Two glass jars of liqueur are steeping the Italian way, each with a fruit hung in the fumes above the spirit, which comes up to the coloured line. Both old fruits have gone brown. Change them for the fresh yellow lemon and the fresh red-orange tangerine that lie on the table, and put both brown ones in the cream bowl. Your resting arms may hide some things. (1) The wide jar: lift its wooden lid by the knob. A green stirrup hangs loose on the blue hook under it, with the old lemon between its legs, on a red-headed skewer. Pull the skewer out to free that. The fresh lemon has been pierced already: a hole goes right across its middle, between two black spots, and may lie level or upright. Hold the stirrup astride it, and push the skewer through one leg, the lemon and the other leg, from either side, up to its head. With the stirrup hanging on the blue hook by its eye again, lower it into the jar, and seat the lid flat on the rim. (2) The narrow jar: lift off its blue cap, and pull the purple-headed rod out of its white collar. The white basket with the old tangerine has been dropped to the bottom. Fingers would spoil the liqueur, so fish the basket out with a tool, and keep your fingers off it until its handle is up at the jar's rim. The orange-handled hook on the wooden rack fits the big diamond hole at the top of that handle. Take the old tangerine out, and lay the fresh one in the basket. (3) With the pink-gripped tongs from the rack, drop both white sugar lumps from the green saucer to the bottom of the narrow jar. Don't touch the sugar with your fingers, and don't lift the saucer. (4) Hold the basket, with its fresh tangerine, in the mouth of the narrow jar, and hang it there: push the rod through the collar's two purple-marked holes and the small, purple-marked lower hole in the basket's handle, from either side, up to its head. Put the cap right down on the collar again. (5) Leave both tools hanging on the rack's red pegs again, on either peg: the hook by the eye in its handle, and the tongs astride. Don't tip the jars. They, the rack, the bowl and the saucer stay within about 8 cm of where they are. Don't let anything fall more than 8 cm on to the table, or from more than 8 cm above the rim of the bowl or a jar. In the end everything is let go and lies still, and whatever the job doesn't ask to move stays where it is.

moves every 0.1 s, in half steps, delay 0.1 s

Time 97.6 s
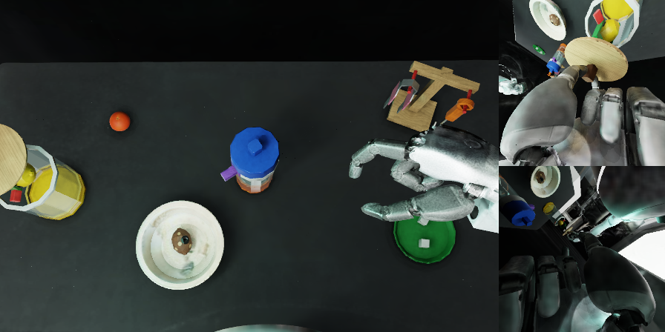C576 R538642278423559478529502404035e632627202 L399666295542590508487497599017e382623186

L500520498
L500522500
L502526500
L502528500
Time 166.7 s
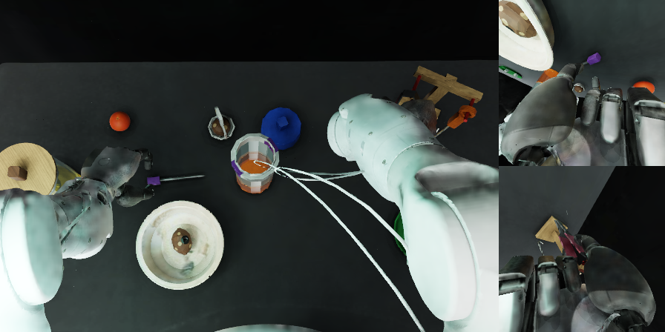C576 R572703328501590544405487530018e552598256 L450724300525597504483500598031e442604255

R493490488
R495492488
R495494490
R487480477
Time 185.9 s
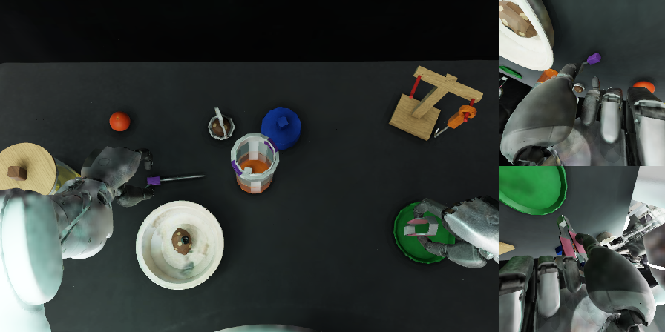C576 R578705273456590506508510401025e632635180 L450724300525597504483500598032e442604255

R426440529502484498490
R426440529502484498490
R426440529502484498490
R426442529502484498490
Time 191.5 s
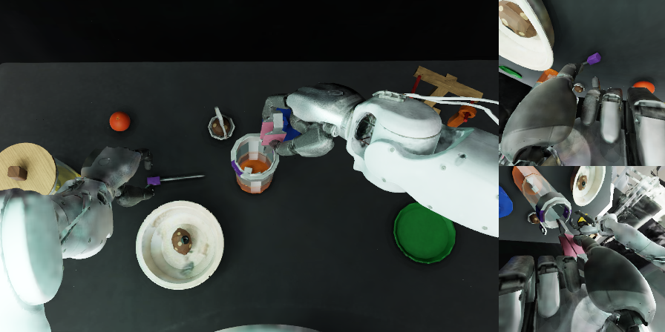C576 R511673306444581483509485402016e604604244 L450724300525597504483500598032e442604255

R547502513474544498490e495460484
R551504513474544496490e495462482
R556504509474544496490e495462482
R558504506476544497490e495464480
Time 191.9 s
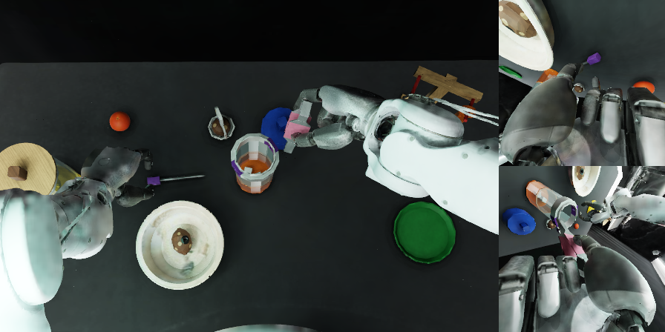C576 R522674309439578486477466409016e603596240 L450724300525597504483500598032e442604255

R558504504478542499490e495466480
R554504499478538499490e497470482
R550502497480534499490e497474482
R542502495484530499490e497478484
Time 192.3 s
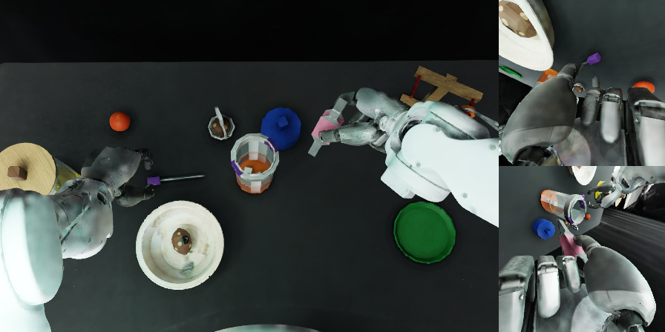C576 R534675309437577491451451428016e603589236 L450724300525597504483500598032e442604255

R534502494488524497490e499484486
R526500496490518499490e499488490
R516500499494510500490e498492494
R506500500e500498498
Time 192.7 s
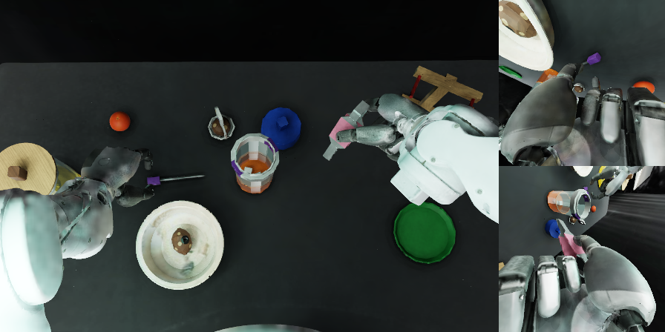C576 R540675308436577494441446440016e602586234 L450724300525597504483500598032e442604255

hold
hold
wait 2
R504504502500504500490e498500502
R507514510498512498490e487498509
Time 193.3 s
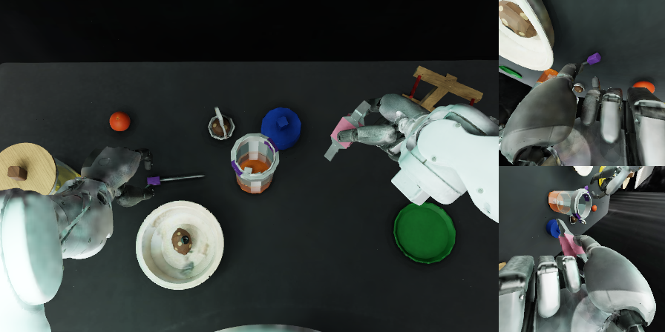C576 R541675308436577495439446442016e602586234 L450724300525597504483500598032e442604255

R511530521496522498490e471496522
R520544527494530494490e456496531
R530552532495538490490e443498539
R538558536495544486490e433500542
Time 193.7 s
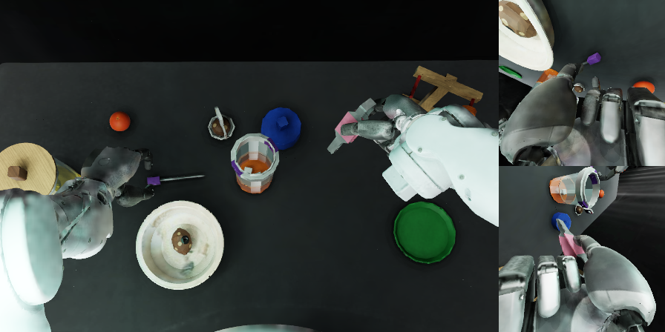C576 R544683313439579505428446457016e595585239 L450724300525597504483500598032e442604255

R546562537497548482490e423506545
R552560531499548478490e417512543
R555554525504548474490e413516541
R553546521506546472490e414522537
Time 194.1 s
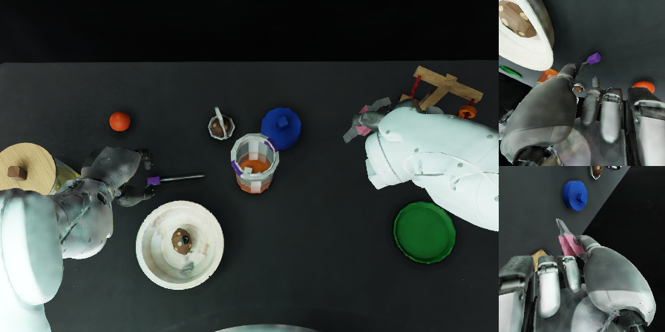C576 R555695320456587523410458488016e579587248 L450724300525597504483500598032e442604255

R547536515508542470490e416526529
R542528509508538472490e422528523
R532520502507532476490e431526516
R522512499507524478490e443524510
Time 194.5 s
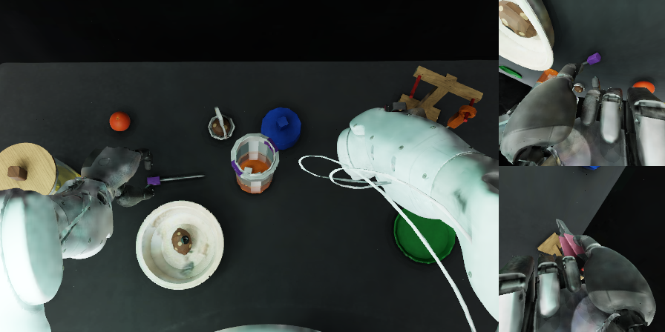C576 R565702323484591538404477516016e562592254 L450724300525597504483500598032e442604255

R514506499505516484490e457518507
R506504498502510492490e476510502
Re490504501
hold
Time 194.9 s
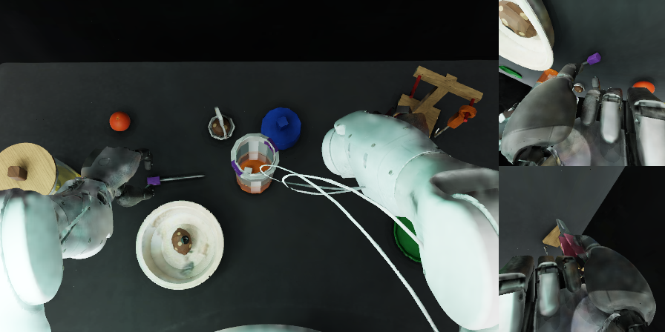C576 R568704322497591542404485525016e554595255 L450724300525597504483500598032e442604255

hold
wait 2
R505500510
R511500521
R513502523
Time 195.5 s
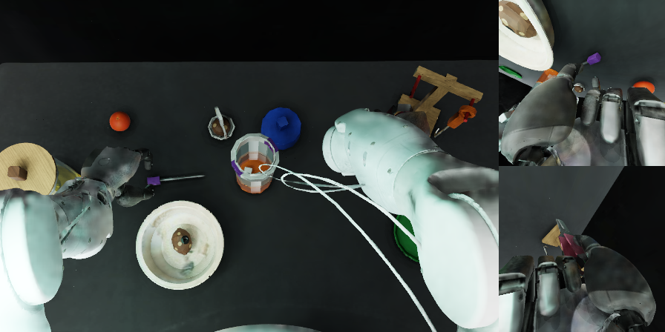C576 R569704324497591542405485526016e554596255 L450724300525597504483500598032e442604255

R511502523
R510502525
R511504523
R513506523
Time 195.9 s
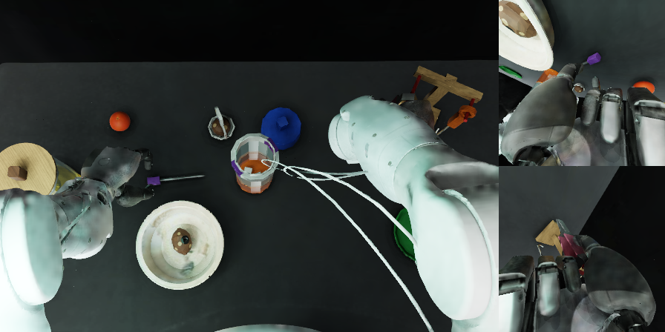C576 R571704329497591542405485526016e554598256 L450724300525597504483500598032e442604255

R513508523
R507506514
R505506510
R507510512
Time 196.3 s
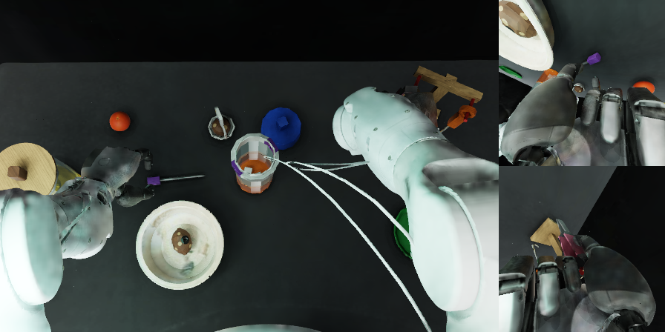C576 R573705333497591542405485526016e554602258 L450724300525597504483500598032e442604255

R505508508
hold
R500500500502500498540
R500500498502500498540
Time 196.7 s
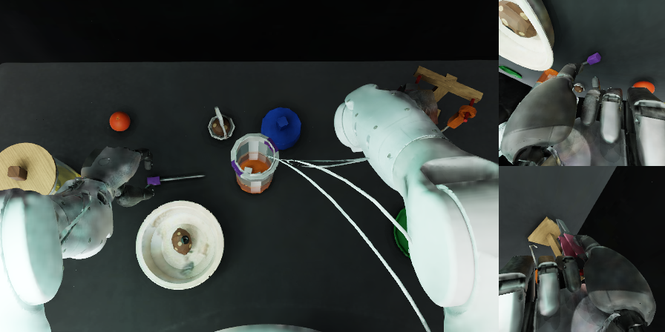C576 R574706334497591542404485526020e554604258 L450724300525597504483500598032e442604255

R500500498500500500536
R500500500500500500513
R500500500500500500506
hold
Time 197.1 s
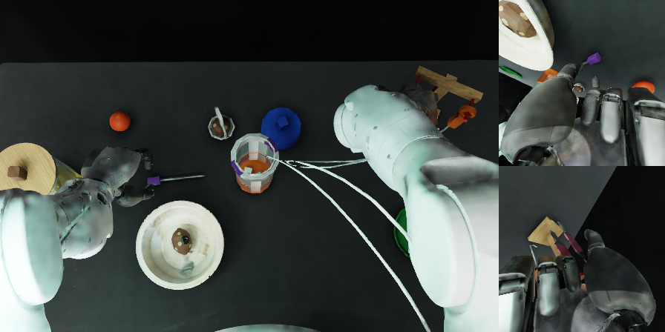C576 R574706334497591542404485526059e554604258 L450724300525597504483500598032e442604255

hold
hold
R499496492
R497492484
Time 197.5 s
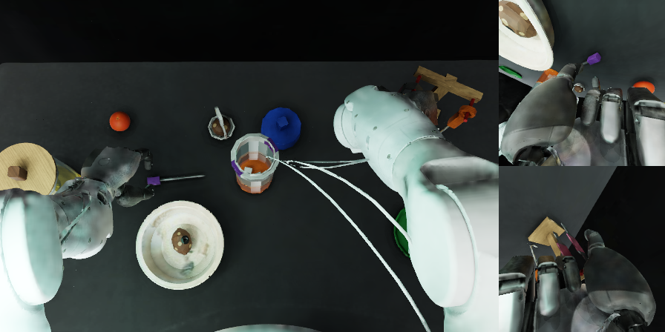C576 R574706334498591542404485526060e554603258 L450724300525597504483500598032e442604255

R497490482
R497492482
R497494484
R497494486
